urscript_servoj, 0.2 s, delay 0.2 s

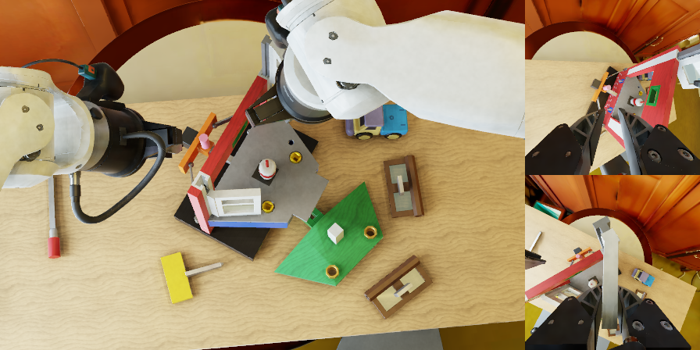R joints -20 -52 0 -102 132 42 -65, 415 -68 314, 23 8 -97, 39 -92 1, 10. L joints 39 -38 -10 -96 -117 38 25, 399 97 259, 17 -49 -86, -17 -87 46, 20. Camera 110 14 1064, 29 -4 -96, -12 -99 0
servoj([-0.3506, -0.9081, -0.0064, -1.7753, 2.2988, 0.7315, -1.1293]) # right
rq_move(223) # right
servoj([0.6741, -0.6576, -0.1698, -1.6691, -2.0478, 0.6650, 0.4373]) # left
rq_move(191) # left

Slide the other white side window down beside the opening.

servoj([-0.3573, -0.9219, -0.0428, -1.7466, 2.2532, 0.7168, -1.0837]) # right
rq_move(255) # right
